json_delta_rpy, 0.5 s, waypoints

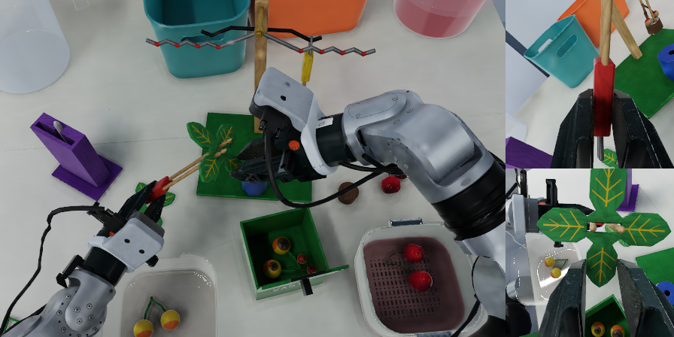R 311 -41 241, 14 81 -57, 92 -32 -24, 22. L 329 74 148, 86 -49 -14, -47 -65 -59, 12. Camera 80 -32 682, 45 -4 -89, -9 -100 0

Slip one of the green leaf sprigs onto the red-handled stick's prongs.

{"right": {"position": {"x": 0.0, "y": 0.7, "z": 0.0}, "rotation": {"roll": 0.1, "pitch": 0.0, "yaw": 0.3}, "grip": 0.54}, "left": {"position": {"x": -0.1, "y": -0.1, "z": 0.0}, "rotation": {"roll": -0.1, "pitch": -0.1, "yaw": 0.0}, "grip": 0.00}}
